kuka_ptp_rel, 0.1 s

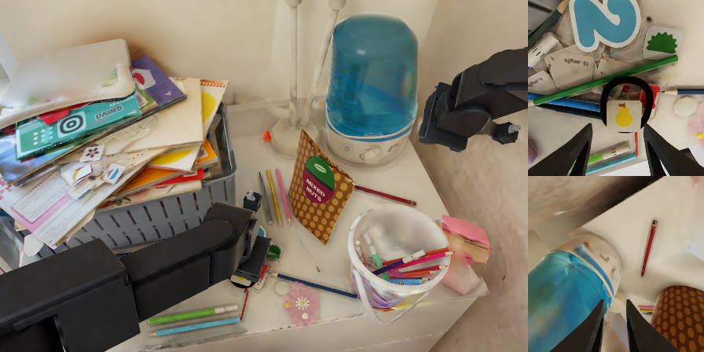R joints 67 158 -15 -68 86 -19 -16, 608 -299 196, 43 1 -91, -81 45 -38, 21. L joints 66 -19 -93 81 78 36 -68, 484 63 44, 9 -3 -100, -46 -89 -1, 51. Camera 114 82 765, 62 -11 -78, -17 -98 0

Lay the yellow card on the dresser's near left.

R: GRIP(22.3)
L: PTP_REL {A1 -0.07, A2 0.05, A3 -0.06, A4 -0.47, A5 0.06, A6 -0.28, A7 0.26}
L: GRIP(50.5)
